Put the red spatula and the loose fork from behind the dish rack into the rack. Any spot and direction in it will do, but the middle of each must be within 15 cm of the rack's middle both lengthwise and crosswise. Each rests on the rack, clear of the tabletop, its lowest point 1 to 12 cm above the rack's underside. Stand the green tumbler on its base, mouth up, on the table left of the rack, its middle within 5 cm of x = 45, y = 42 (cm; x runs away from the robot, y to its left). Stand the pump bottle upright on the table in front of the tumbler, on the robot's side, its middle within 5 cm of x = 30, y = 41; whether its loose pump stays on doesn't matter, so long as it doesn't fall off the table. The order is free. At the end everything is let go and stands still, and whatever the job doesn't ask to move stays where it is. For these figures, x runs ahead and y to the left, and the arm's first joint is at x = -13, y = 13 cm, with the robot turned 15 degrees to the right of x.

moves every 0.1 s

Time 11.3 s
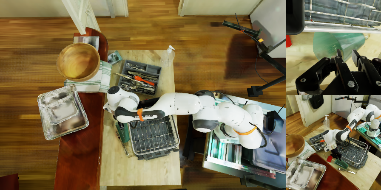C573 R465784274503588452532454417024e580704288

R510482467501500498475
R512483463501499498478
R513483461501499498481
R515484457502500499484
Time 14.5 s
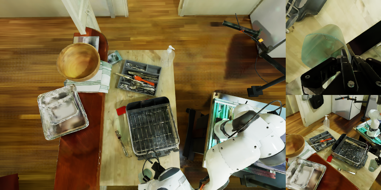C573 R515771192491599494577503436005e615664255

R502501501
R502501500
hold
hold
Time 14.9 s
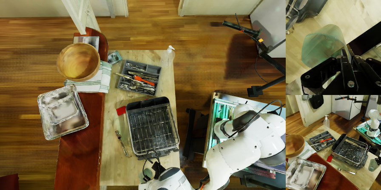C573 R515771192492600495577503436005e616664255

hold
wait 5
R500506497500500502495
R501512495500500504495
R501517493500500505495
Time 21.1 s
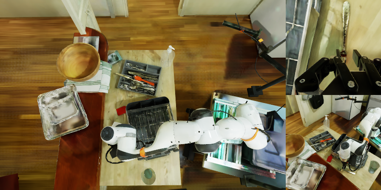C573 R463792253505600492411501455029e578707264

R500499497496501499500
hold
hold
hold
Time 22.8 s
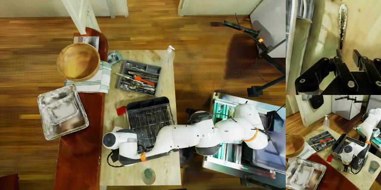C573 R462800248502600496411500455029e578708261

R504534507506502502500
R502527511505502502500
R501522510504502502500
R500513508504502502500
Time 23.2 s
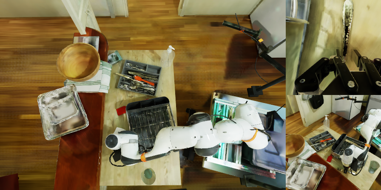C573 R463809248502600497410500455029e577711260

R500506506504502502500
R500502506504502502471
R500500506503502501471
R501500506503502501474
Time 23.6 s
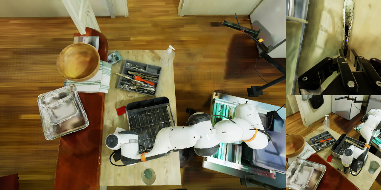C573 R463810249501600497410500456013e577711260

R501500506503502501483
R501501505503501501491
R502501503503501501492
R503501502502500500492
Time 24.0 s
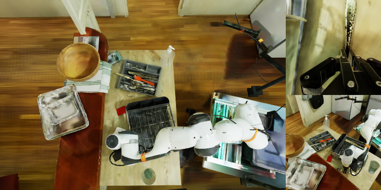C573 R462810249500600499410500457008e577711260

R503501502
R504501502
R504501502
R504501502
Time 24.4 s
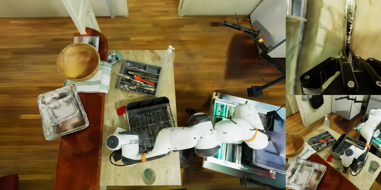C573 R462810250500600500410500457008e578710259

R503500501
R502500500
hold
hold
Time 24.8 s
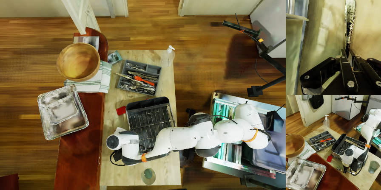C573 R463810250500600500410500457008e578709259

hold
R501487499
R501473499
R501452499
R500433499
R504418501500503500492
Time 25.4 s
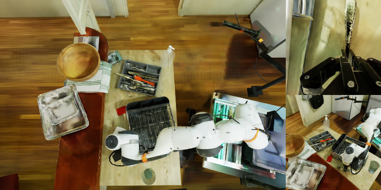C573 R463800250501600501410501457008e579705260

R508412504499505501492
R519422512499515502492
R531435519499523502492
R543453525499532502492
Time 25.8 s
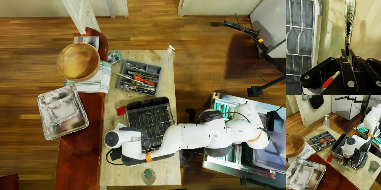C573 R467779255499600501404499471008e586692261

R550464527498537502492
R554474527498541504492
R556479527498544505492
R557483526498545506492
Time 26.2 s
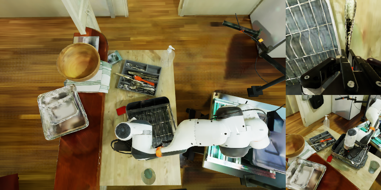C573 R480773266498600504401497512008e598676262

R557486526498546506492
R557489527499545506492
R556492527500545506492
R552497526501543506492
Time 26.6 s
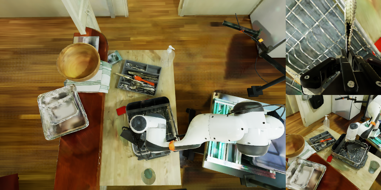C573 R497773276497600507417494556008e611665264

R549502525501541506492
R542509522501535506492
R536514520501530506492
R526522516500522506492
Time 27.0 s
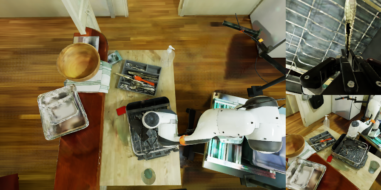C573 R512779285498599510442490581008e619660267

R519527513500517505492
R508528508500510505492
R499527505500506504492
R491523502500503504492
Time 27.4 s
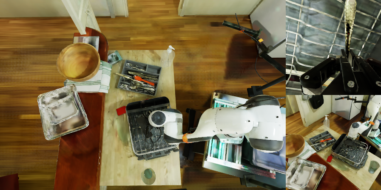C573 R520790288498599511451490587008e620660268

R485521501500502504492
R481515500500502504492
R480511500500502504492
R480508499499501504492
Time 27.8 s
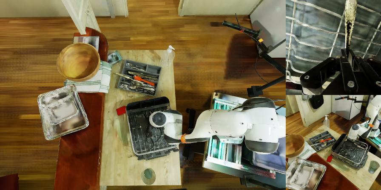C573 R521796288498599512452488587008e617661266

R481507498499501503492
R481504497499500503492
R481501496499500503492
R481499495499500503492
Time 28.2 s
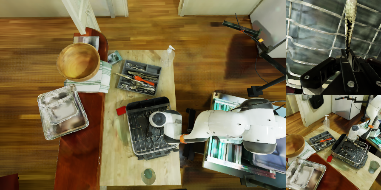C573 R521798289497599512453488587008e615662266

R482498495498500503492
R482498495498500503517
R482498495498500503517
R482498495499499503516
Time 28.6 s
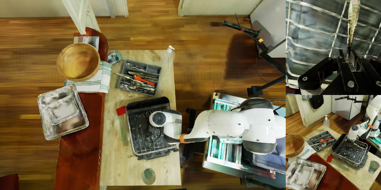C573 R521798289497599512454488588021e615662266

R500500500500500500508
R500500500
hold
R498498500
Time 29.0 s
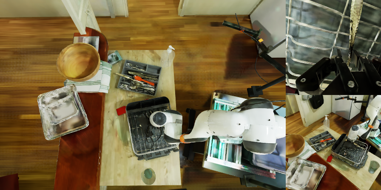C573 R522798289498599512454489588025e616662266

R498498500
R498498500
R498498500
R498498500
R498498500
R498498500
R498484500
R497471500
R496450501500500500505
R495434501499501500505
R486421504499502500522
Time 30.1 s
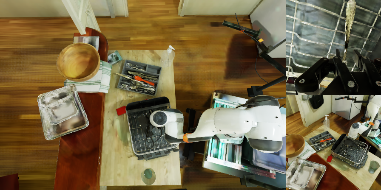C573 R521788289497599512453488588031e621659268

R477416507498503501518
R465419510498504501529
R456426513498504501520
R445438516497505501519
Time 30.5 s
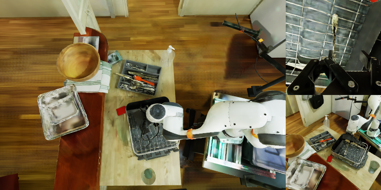C573 R513766291495599509457490590060e627657272

R436448518496506502511
R426461520495506502509
R419472522495506502500
R414488521495506501500
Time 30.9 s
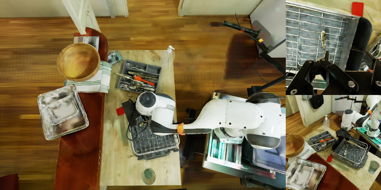C573 R496752296490599503465494593070e618661271

R410501520495505501500
R414520517496504501500
R419535515496503501500
R432545511496502501500
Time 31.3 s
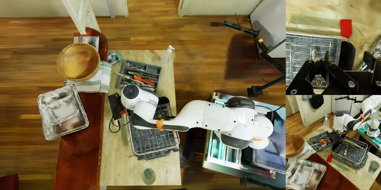C573 R476756302487599500472497596070e600673270

R442548508497501501500
R453548506497500501500
R458546504497499501500
R462545503497499502500
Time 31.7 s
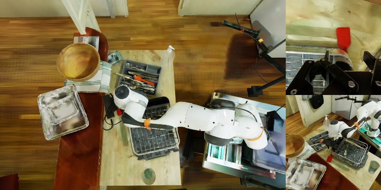C573 R466771305488599498474498597070e588686272

R464546503497499503500
R467549502498499503500
R470550502498498503500
R474545500498498502500
